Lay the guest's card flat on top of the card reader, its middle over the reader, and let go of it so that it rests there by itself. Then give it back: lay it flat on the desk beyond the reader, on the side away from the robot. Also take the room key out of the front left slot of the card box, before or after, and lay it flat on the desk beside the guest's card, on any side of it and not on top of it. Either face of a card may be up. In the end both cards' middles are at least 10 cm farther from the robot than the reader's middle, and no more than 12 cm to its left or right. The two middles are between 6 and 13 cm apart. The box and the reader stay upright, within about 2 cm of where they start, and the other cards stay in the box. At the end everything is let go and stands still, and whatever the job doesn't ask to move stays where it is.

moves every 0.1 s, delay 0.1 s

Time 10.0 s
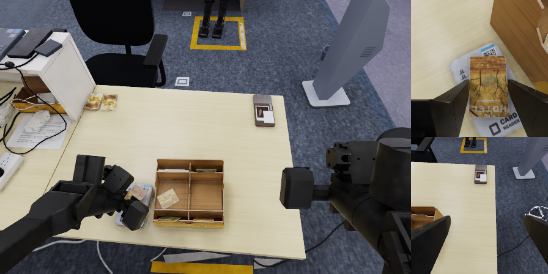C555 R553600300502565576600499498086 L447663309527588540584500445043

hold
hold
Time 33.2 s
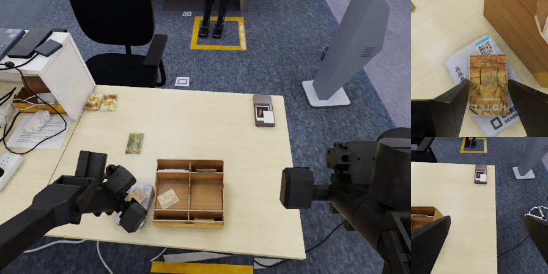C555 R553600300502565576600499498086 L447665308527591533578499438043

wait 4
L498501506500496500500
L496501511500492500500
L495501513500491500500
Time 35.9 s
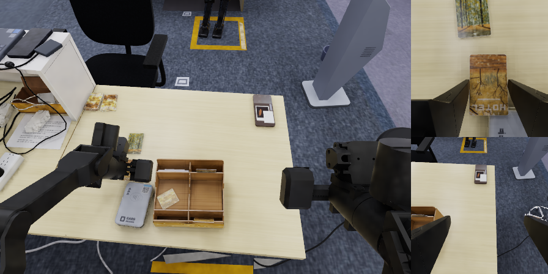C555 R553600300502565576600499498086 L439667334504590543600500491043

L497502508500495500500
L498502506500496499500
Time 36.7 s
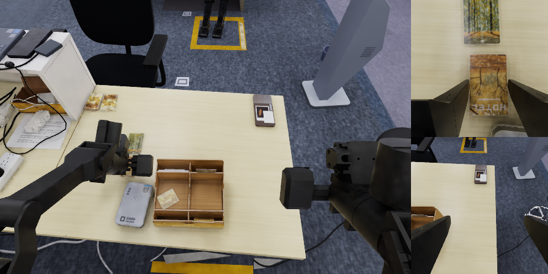C555 R553600300502565576600499498086 L438670338501590543600500497043

L500504503500499500500
L499503503
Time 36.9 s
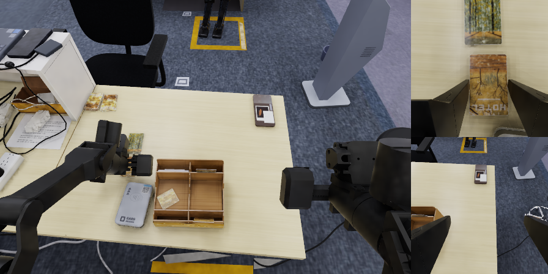C555 R553600300502565576600499498086 L437670338501590543600500497043

L498504502
L499505502
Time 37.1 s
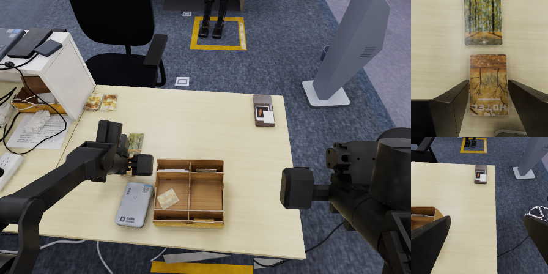C555 R553600300502565576600499498086 L437671339501590543600500498043

L499505503
L499505503
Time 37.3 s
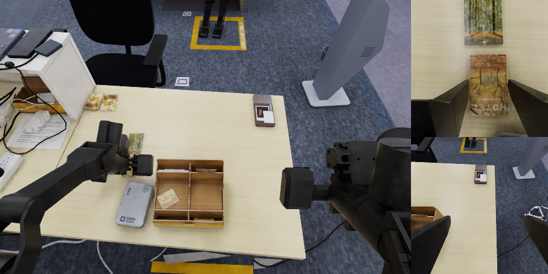C555 R553600300502565576600499498086 L437672339501590543600500498043

L499505503
L499504502
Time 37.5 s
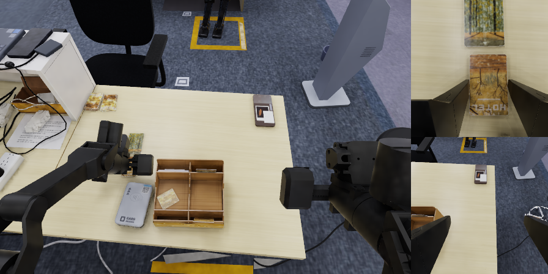C555 R553600300502565576600499498086 L437673340501590543600500498043

L500502501
hold
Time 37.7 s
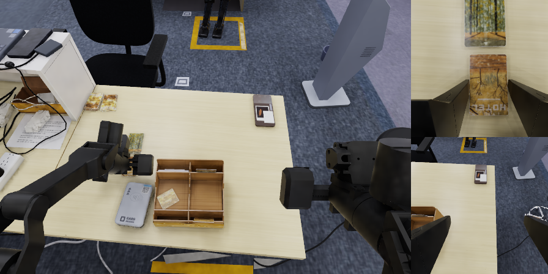C555 R553600300502565576600499498086 L437673340501590543600500498043

hold
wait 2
L500500500499500501537
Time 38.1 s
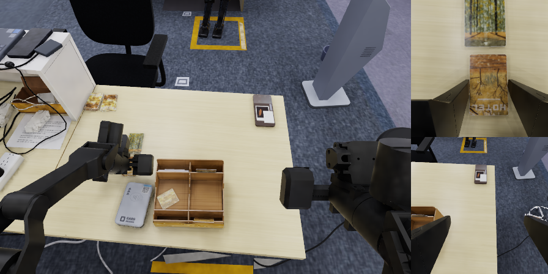C555 R553600300502565576600499498086 L437674340501590543600500498043

L500499500500500500537
L500499500500500500526
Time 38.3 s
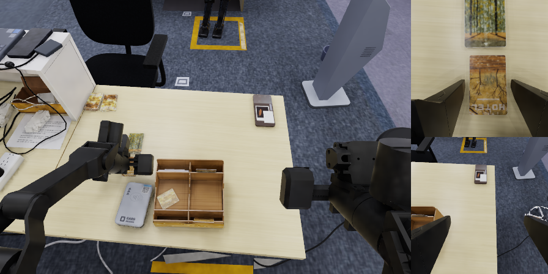C555 R553600300502565576600499498086 L437674341501590543600500498054

L499500499500500500505
L500492499
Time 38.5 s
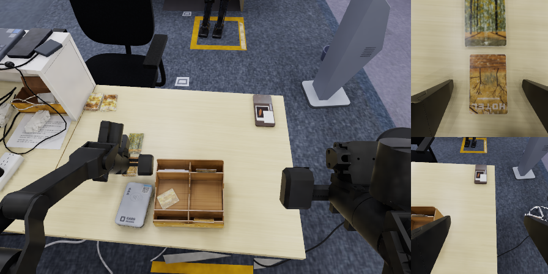C555 R553600300502565576600499498086 L437674340501590543600500498081

L500488496
L500484496
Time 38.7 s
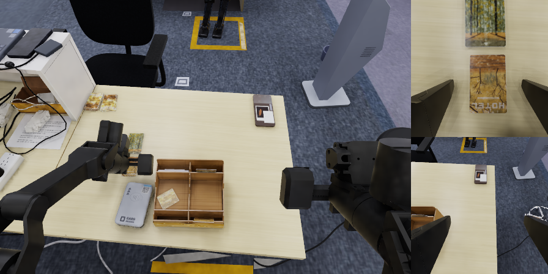C555 R553600300502565576600499498086 L437672340501590543600500498081

L499485495
L499488496
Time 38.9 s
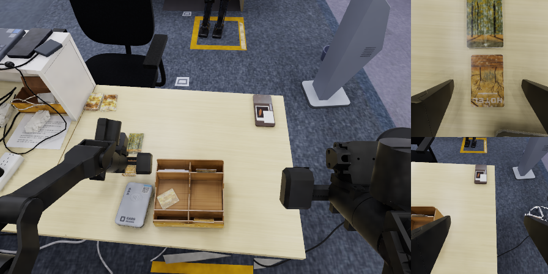C555 R553600300502565576600499498086 L437670339501590543600500498081

L500488496
L500487496
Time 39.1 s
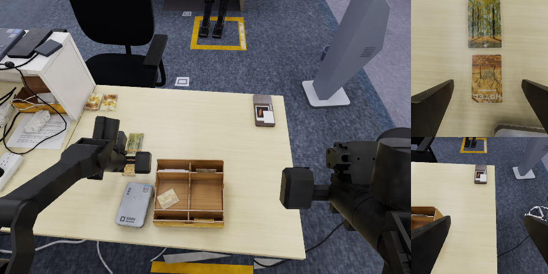C555 R553600300502565576600499498086 L437667338501590543600500498081

L500485496
L501484496
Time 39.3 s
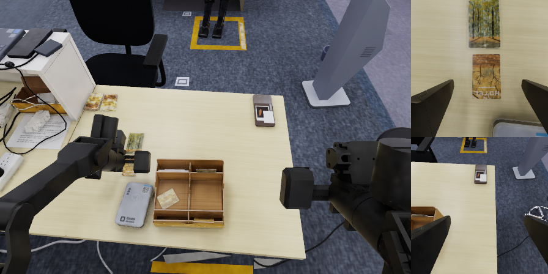C555 R553600300502565576600499498086 L437665338501590543600500498081

L500487496
L500493498
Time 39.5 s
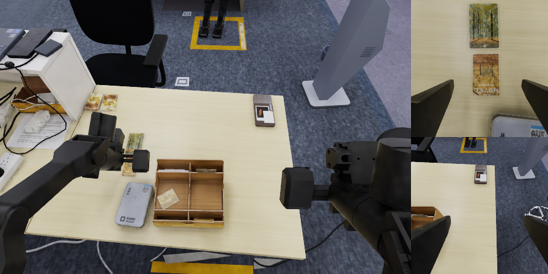C555 R553600300502565576600499498086 L437661337501590543600500498081

L499498500
hold
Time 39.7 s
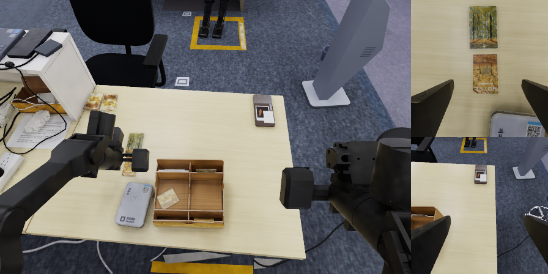C555 R553600300502565576600499498086 L437660337501590543600500498081

hold
hold
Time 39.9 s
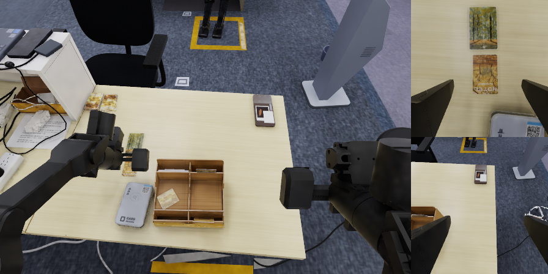C555 R553600300502565576600499498086 L437660337501590543600500498081

hold
hold
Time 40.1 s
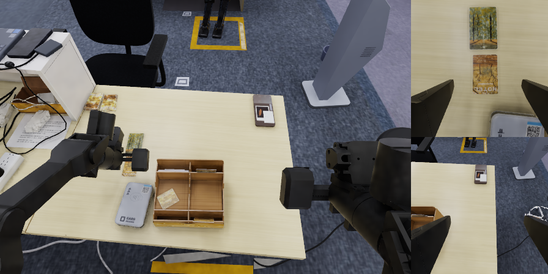C555 R553600300502565576600499498086 L437660337501590543600500498081

hold
hold
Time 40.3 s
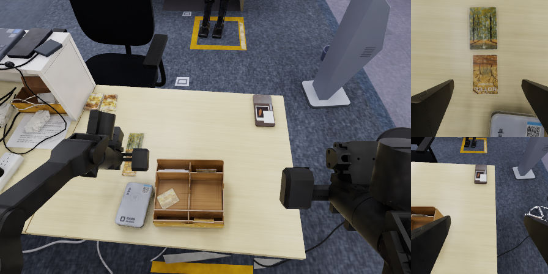C555 R553600300502565576600499498086 L437660337501590543600500498081

hold
hold
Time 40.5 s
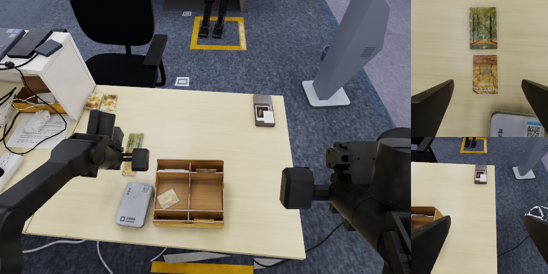C555 R553600300502565576600499498086 L437660337501590543600500498081

hold
hold
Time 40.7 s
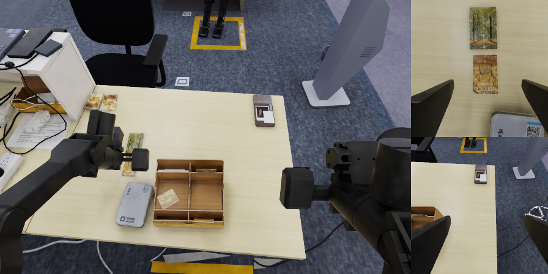C555 R553600300502565576600499498086 L437660337501590543600500498081

hold
hold
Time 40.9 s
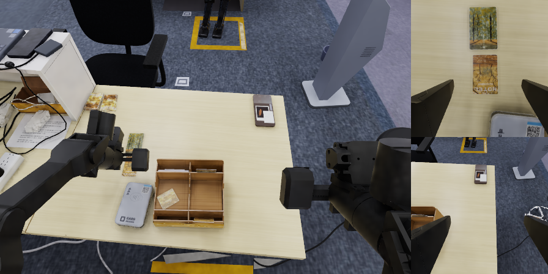C555 R553600300502565576600499498086 L437660337501590543600500498081

done
